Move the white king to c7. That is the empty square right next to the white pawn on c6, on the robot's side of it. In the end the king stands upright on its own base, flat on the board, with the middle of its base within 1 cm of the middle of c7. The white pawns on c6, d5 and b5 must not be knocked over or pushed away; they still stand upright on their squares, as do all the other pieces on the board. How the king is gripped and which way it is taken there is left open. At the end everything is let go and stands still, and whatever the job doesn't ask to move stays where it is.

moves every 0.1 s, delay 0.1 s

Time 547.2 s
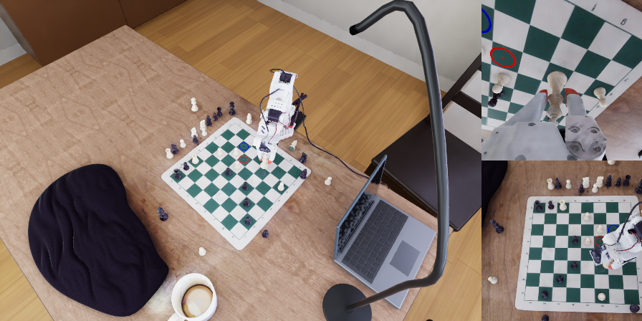C557 R520696380489596473406499534017

R491501514500511500500
R492502513500510500500
R492502513501511499500
R491502513501512499500
R491502513501512500500
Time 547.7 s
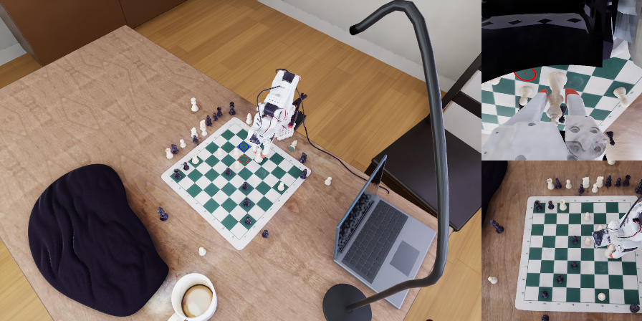C557 R515696386484596475414499550017

R494501510501508500500
R494501510501509499500
R492502512501512499500
R492502513500513500500
R492502513500513500500
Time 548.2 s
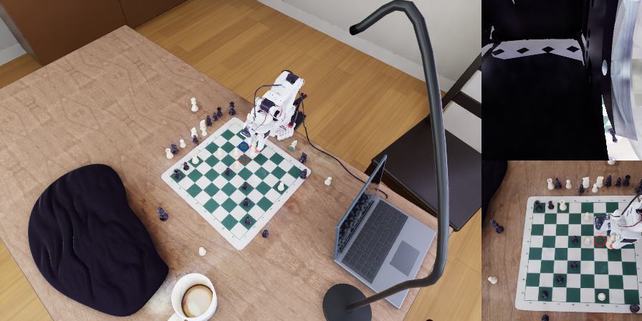C557 R511696391480595478425499566017

R492502513501514499500
R492502513501513499500
R496502509501508499500
R496502508501507499500
R495502509501509499500
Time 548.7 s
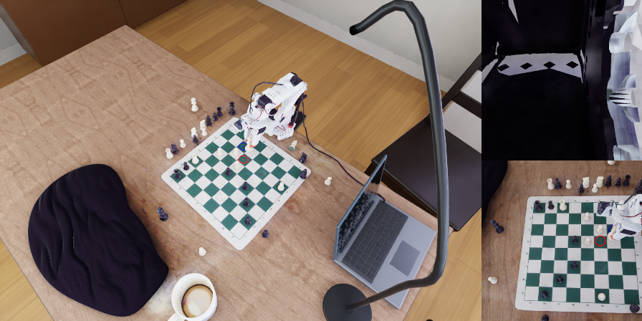C557 R507696396476595482439499579017

R494501510500510500500
R495501509500509500500
R496502508501507499500
R497504507501507499500
R497504506500506499500
